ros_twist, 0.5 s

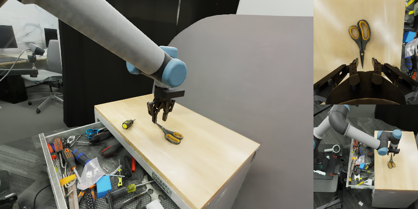R 740 62 51, -1 0 -100, -100 9 1, 45. Camera 318 -375 390, 61 68 -41, 77 -64 9

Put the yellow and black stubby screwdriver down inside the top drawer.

twist: {linear: {x: -0.016, y: 0.012, z: 0.013}, angular: {x: 0.00, y: -0.01, z: 0.00}}
gripper: {position: 0.050}
